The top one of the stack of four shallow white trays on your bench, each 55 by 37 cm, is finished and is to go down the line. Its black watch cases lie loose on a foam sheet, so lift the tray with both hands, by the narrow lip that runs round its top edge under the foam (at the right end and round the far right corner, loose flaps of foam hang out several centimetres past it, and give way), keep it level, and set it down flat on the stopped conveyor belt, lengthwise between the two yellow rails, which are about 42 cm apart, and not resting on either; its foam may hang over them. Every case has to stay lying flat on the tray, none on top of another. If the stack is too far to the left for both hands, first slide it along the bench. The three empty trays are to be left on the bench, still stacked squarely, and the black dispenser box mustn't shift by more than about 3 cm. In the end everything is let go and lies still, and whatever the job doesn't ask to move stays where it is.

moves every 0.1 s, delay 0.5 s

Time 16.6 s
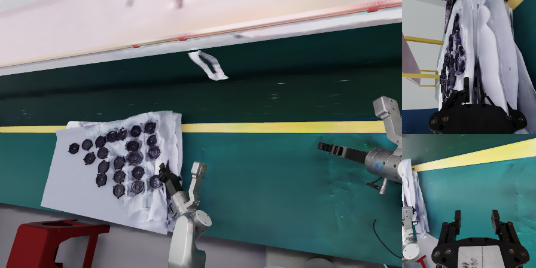C560 R513689305448572546576564486046e603676228 L378711312445521581533595498013e405688180

L500500501500500500514
L501501501500500500513
L501501501500500500510
L500497501
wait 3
L499498499501499505500
L499498497501498510500
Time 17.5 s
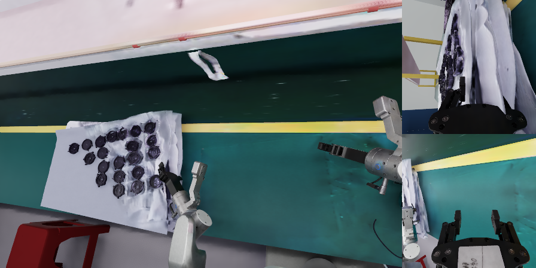C560 R513689305448572546576564486046e603676228 L378712312445521581533594497024e405688180

L499502496500498512500
L498502497500498513500
L498502498500498512500
L498501498501498511500
L498502499501499506475
L497504500500499501475
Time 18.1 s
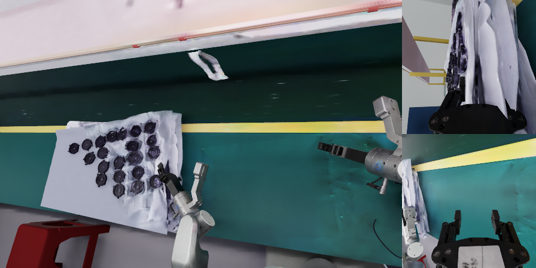C560 R513689305448572546576564486046e603676228 L377711311442515580523597499024e405689181

L498501501500500500487
L499501500500500500490
L499501500500500500490
L499501500500500500490
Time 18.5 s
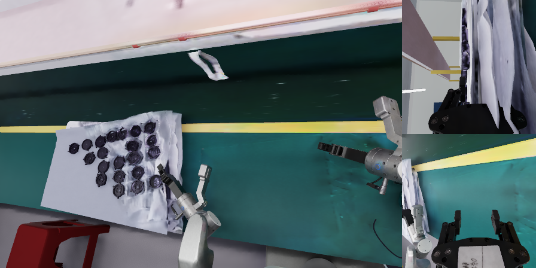C560 R513689305448572546576564486046e603676228 L376711310438504579507600500019e406690182

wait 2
L504503500
L508505500
L513505500
L517506500
L521506500
L523506500499502497490
